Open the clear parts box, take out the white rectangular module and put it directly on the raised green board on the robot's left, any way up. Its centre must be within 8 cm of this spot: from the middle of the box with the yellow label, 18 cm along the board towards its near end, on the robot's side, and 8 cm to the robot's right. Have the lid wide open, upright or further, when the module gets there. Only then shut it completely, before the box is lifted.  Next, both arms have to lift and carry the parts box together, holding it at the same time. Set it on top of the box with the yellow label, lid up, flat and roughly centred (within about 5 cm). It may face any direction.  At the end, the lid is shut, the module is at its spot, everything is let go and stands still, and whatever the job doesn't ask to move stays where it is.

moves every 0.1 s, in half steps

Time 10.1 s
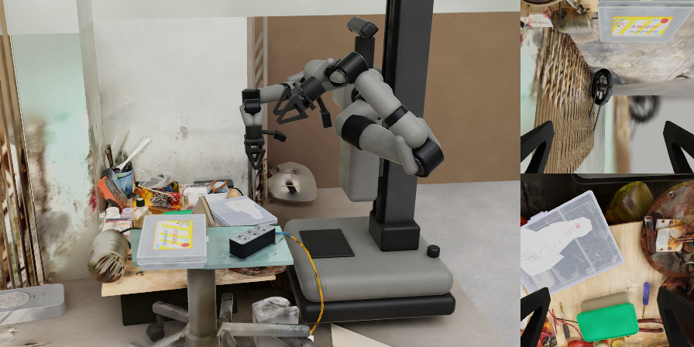C520 R499674744504600496507496400089e552616811 L514604640422563494509501400089e605621610

R500512514498506504460
R501524530493512505460
R508550557491520507460e528394535
R514566574489526511460e595526518
R520582593489528513461e642630487
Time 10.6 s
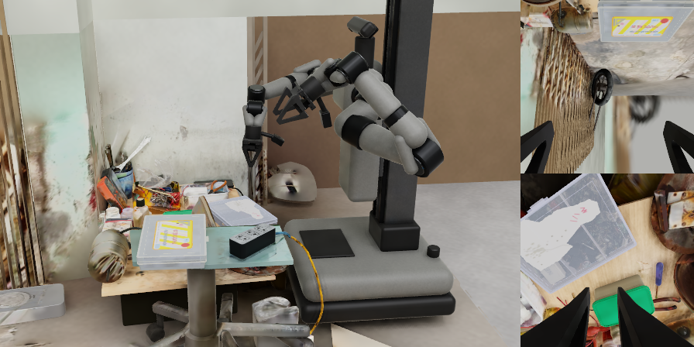C520 R495677751493599490497490401023e558609815 L514604640422563494509501400089e605621610

R536604600477538512477e676684456
R540618615475546509500e672658436
R532602596473542509500
R510572579476536516500
R500568593480538518500
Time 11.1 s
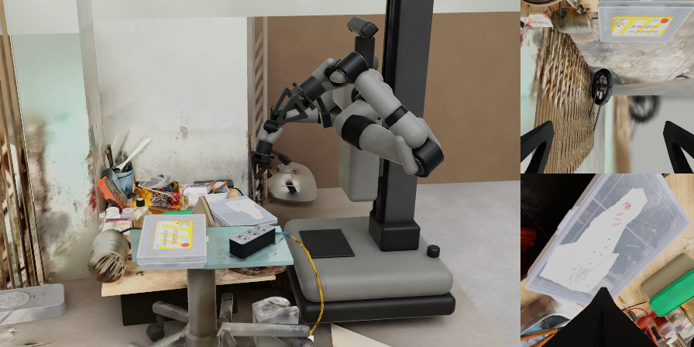C520 R499700778472593475468467411000e591643801 L514604640422563494509501400089e605621610

R507574589478536518500e539570420
R509574587478534518500e522562426
R500564578478534518500
R495552570482528516500
R494540552489520511500
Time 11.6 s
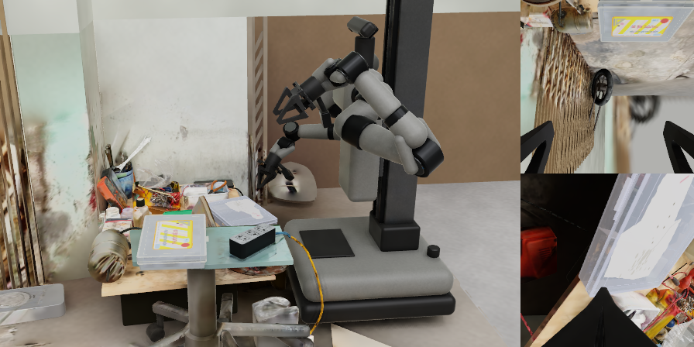C520 R501717798452583471452447430000e597653789 L514604640422563494509501400089e605621610

R498530534493514507500
R494512515498506504500e491508491
R495504506e491508493
R494500499
hold
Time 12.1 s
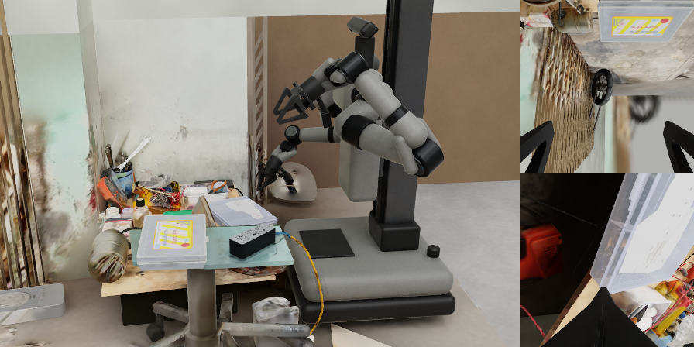C520 R500719801449581471450445433000e596654788 L514604640422563494509501400089e605621610

hold
R498502504
hold
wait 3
R491512491498498502500
R482526484498496504500
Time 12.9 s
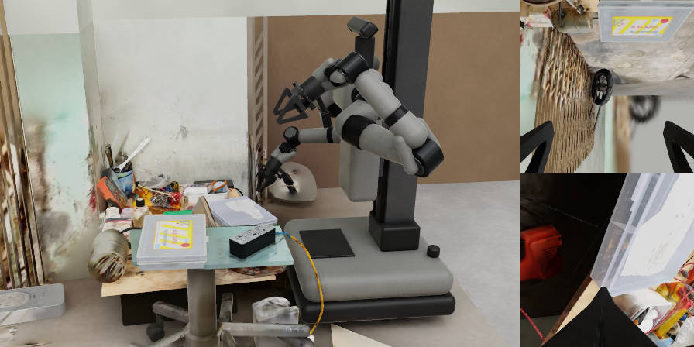C520 R499722800449581470451444433000e594654788 L514604640422563494509501400089e605621610

R481542486495498510500
R486550497495500513500
R494552501495500510500
R492544499495500510500
R484528500497500508500
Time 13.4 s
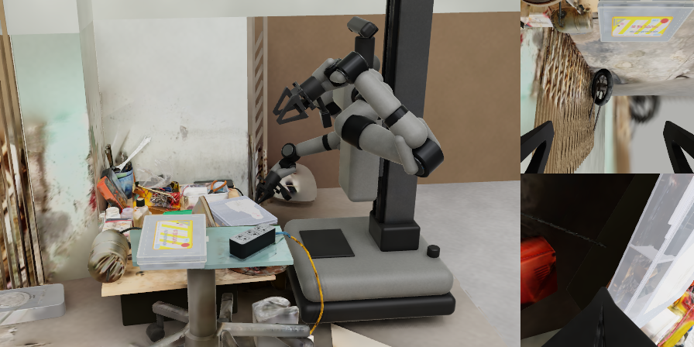C520 R497734798443575466456437436000e589654790 L514604640422563494509501400089e605621610

R486522499
R488508501
R492498501
R492496499
R490498497
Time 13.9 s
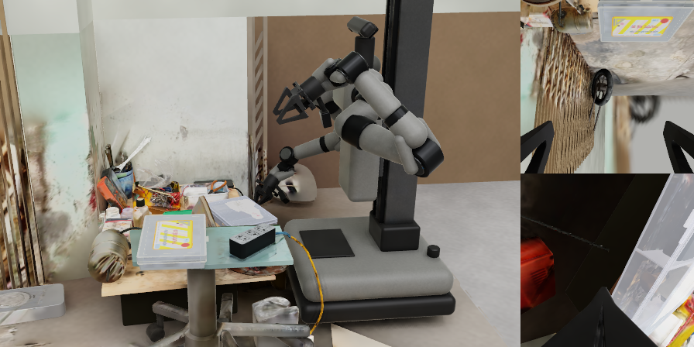C520 R495736798442574466456437436000e586655790 L514604640422563494509501400089e605621610

R487498495
R487500493e495492510
R488502495e495492512
R490500497
R488498501
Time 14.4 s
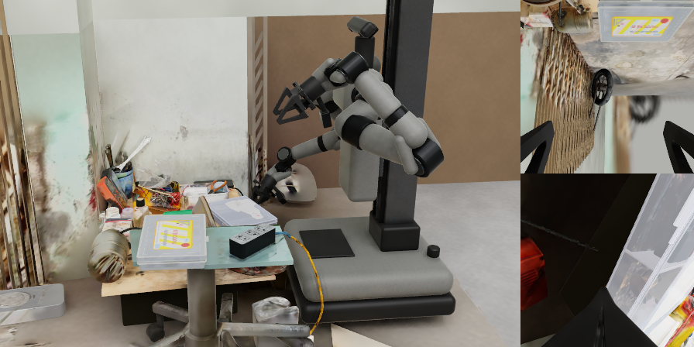C520 R493736796442574466457436436000e584654791 L514604640422563494509501400089e605621610

R487498495
R488498495
R492498497
R496498498
R496498498
R496498496
R496498496
R496500498
R496498498
R494490495
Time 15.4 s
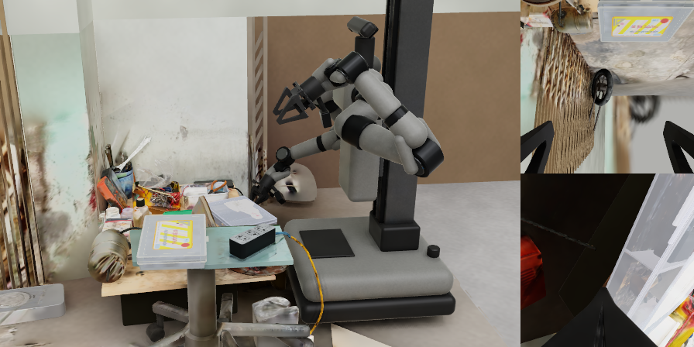C520 R492736796442574466456437436000e584654791 L514604640422563494509501400089e605621610

R492484495
R493474493
R491468493
R493466493
R495466493
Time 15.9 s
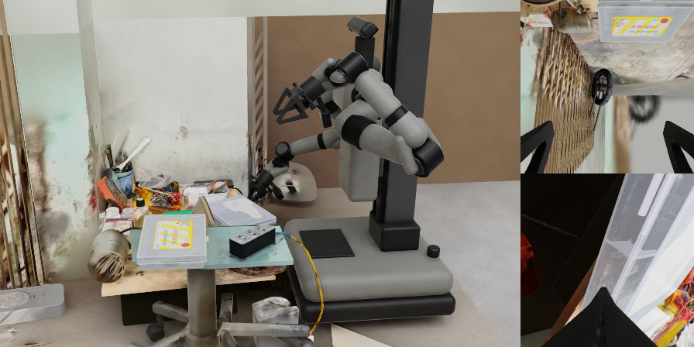C520 R490730796442574467456437436000e586654791 L514604640422563494509501400089e605621610

R493462493
R493464491
R491460489
R489458489
R485454486
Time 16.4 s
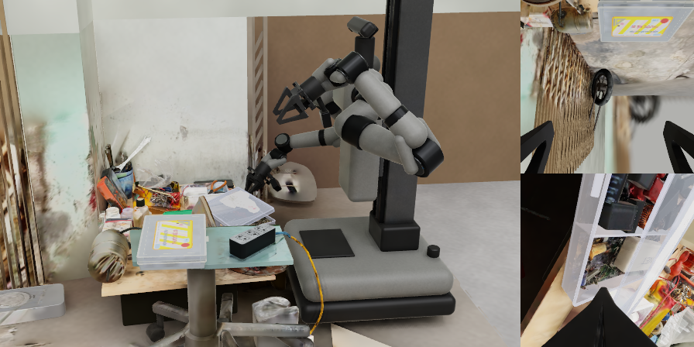C520 R487721794442574467456437436000e588654791 L514604640422563494509501400089e605621610

R483452486
R480446484e504496502
R476444481
R472442481512488499500
R468444482522478500500
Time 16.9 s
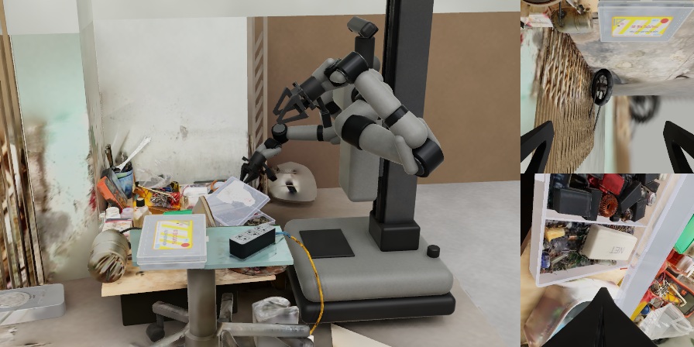C520 R482709790444576467458440432000e586652792 L514604640422563494509501400089e605621610

R452434479530466503500
R446434476534460502500
R442442474538458500500
R440446474538456498500
R437452473536454498500
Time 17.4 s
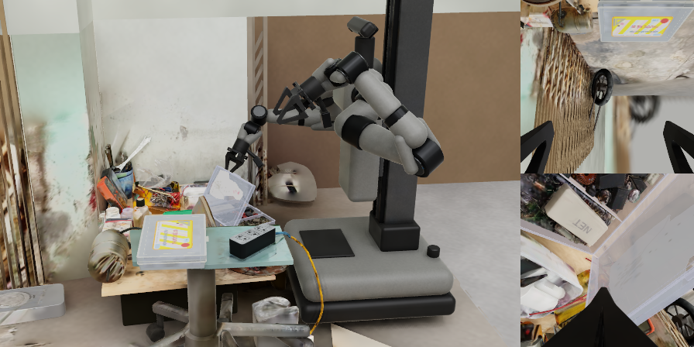C520 R469697782456585472487463408000e569642801 L514604640422563494509501400089e605621610

R430454478536454500500
R426464478532456499500
R422468476530454499500
R420470473526456499500
R419472469522460498500
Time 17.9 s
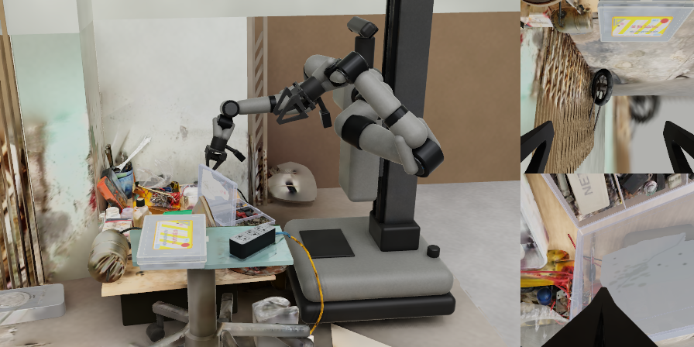C520 R455694776469593481523487403000e544627803 L514604640422563494509501400089e605621610

R435478473514470500500
R450480475508480501500e439448467
R487502495506490503540e478460496
R517520512504496502540
R546546525504496502540
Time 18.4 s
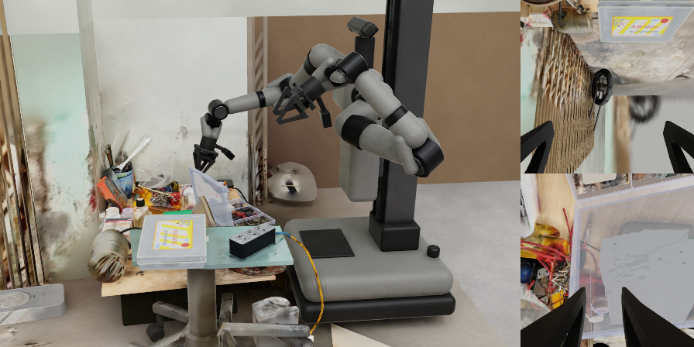C520 R447693772470594483539496408036e533617798 L514604640422563494509501400089e605621610

R573576528504494498525
R584590525504494498512e537488530
R577586528506494501500e530480523
R545572527506498501500
R509564525
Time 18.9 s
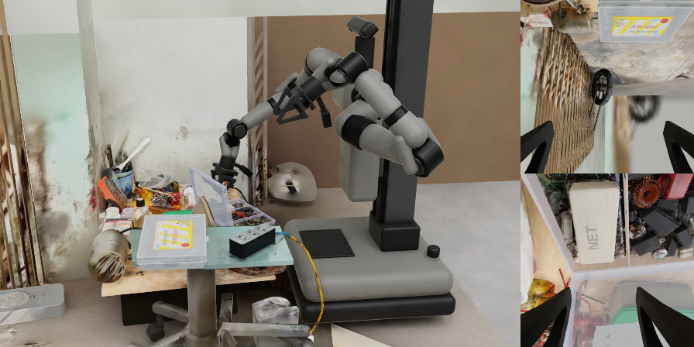C520 R463712776472595484544498410053e541617803 L514604640422563494509501400089e605621610

R501562506
R507558491e481520474
R501528492e482502484
R494502497
R484486496
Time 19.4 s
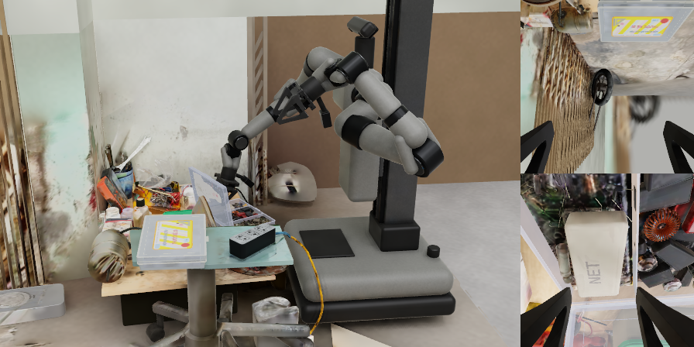C520 R464723778471595486543500410053e538621799 L514604640422563494509501400089e605621610

R492494497
R498498498
R498498498
hold
hold
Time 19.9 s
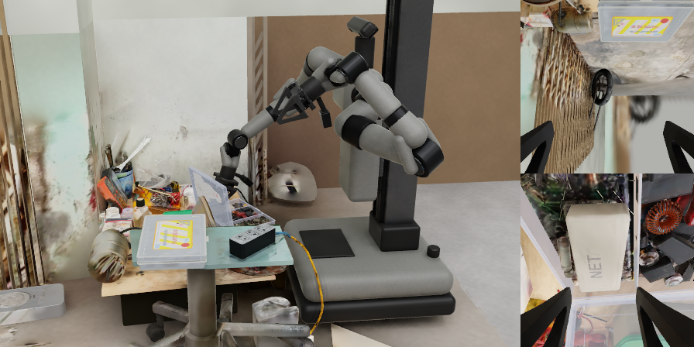C520 R464722777471595486543500410053e538621799 L514604640422563494509501400089e605621610

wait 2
R497506508
R495514513
R495524513
R500528504e478500478
R504522496e482494484
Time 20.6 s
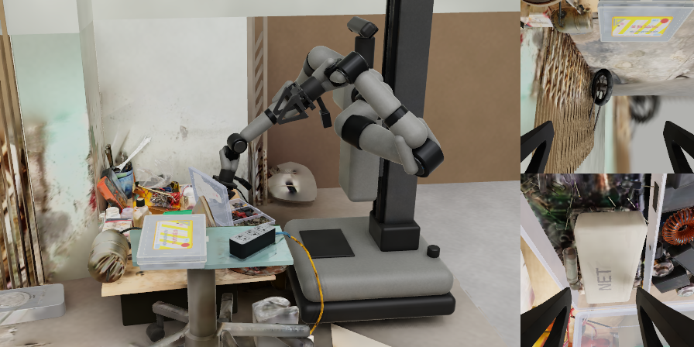C520 R462726779470594485543499410053e536623796 L514604640422563494509501400089e605621610

R500504500
R486490500
R494496503
hold
R502502504
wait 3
R498510502
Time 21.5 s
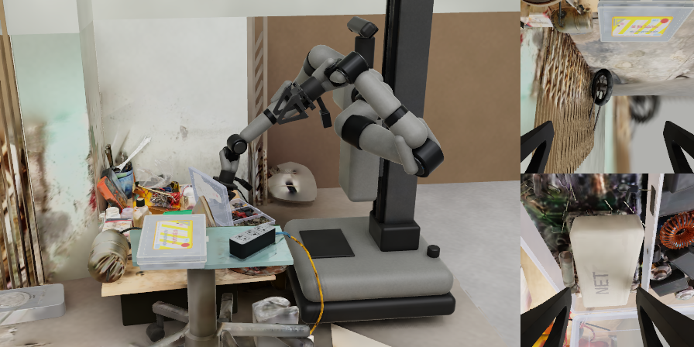C520 R463727779471595486543500410053e535622795 L514604640422563494509501400089e605621610

R496518500
R496522496
R497522494e478500476
R505528494e477498473
R507532495
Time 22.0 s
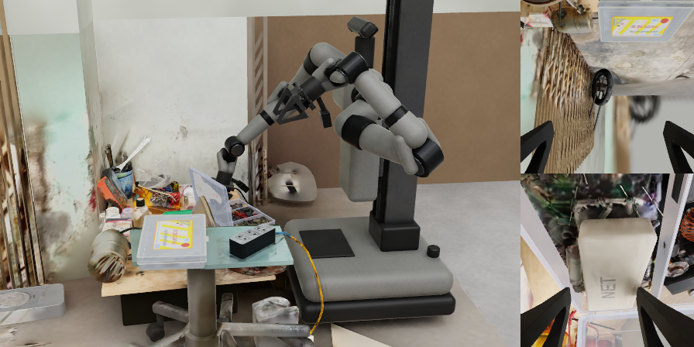C520 R459728779470594483543498410054e531622791 L514604640422563494509501400089e605621610

R511532493
R500500500500500500500
R500500500500500500500
R497496508
R499502506
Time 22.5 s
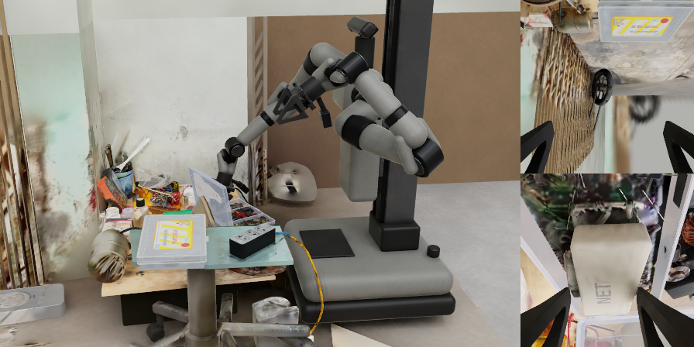C520 R460729779470594484543499410055e531622791 L514604640422563494509501400089e605621610

hold
hold
R503498494502500498500
R505494494504502496500
R503494492
R503498494e487480491
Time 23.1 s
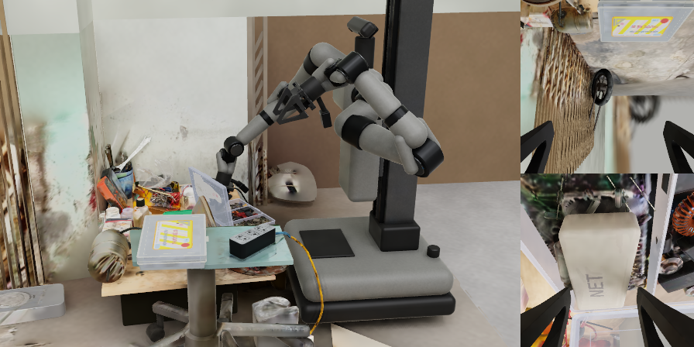C520 R460728778471594485542499409055e531622791 L514604640422563494509501400089e605621610

R506508501e482484484
R495508506
R490500497
R498500496
hold
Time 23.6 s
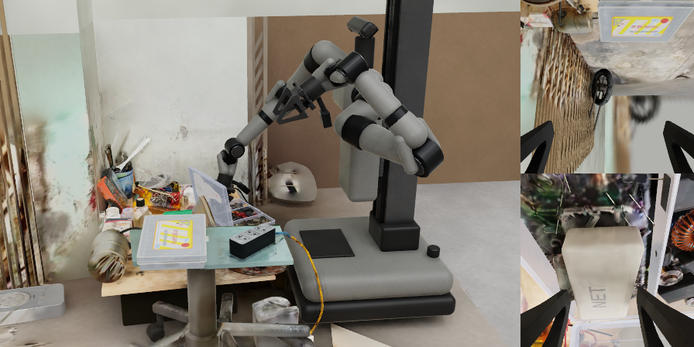C520 R461730778471595486542499409055e529620789 L514604640422563494509501400089e605621610

hold
R500506498
R500512498
R500516500
R500516498e485502474
R506514497e486498478
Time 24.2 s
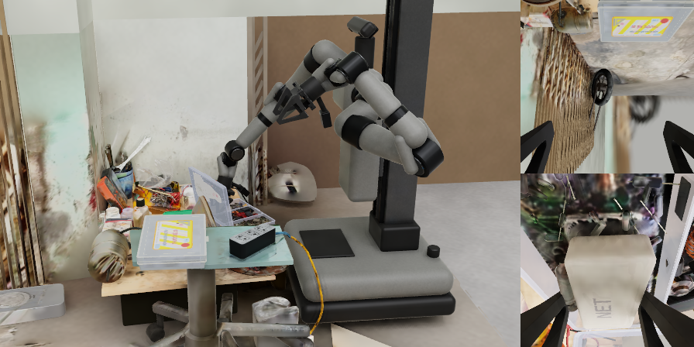C520 R460732779470594487542500409055e527621786 L514604640422563494509501400089e605621610

R503504494
R501500494500500500481
R504504500500500498481
R506504499500500498491
R504502502500500498492
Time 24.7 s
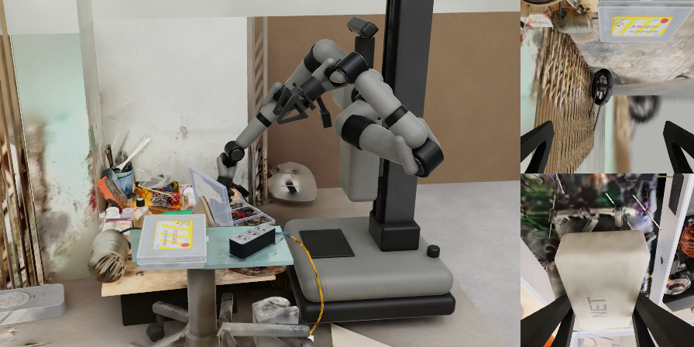C520 R460732778470594486542499409044e527620786 L514604640422563494509501400089e605621610

R504502500500500498492
R502502500500500500492
R504502502
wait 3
R502480498
R504458500
R498434502
R494418501
R504414480502510502490
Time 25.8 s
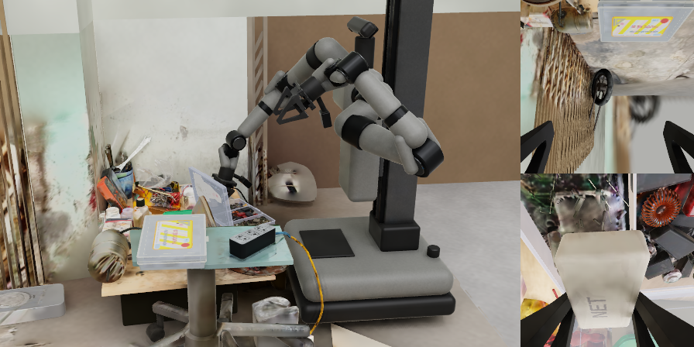C520 R463721775471595485541498409044e530610793 L514604640422563494509501400089e605621610

R516416465502522502490
R524408446502526502490
R529400437502528502490
R526402426502530502490
R523408420502528502490
